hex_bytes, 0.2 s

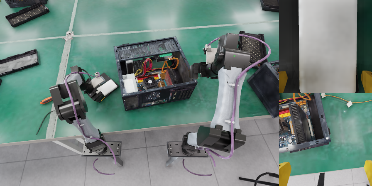R 280 574 434, 0 89 46, 100 1 0, 93. L -284 839 505, 32 91 28, 65 0 -76, 92. Camera 876, -2 86 51, 100 3 0

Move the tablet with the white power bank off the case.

8008008008008008000008057FA7FA8007F88090B2
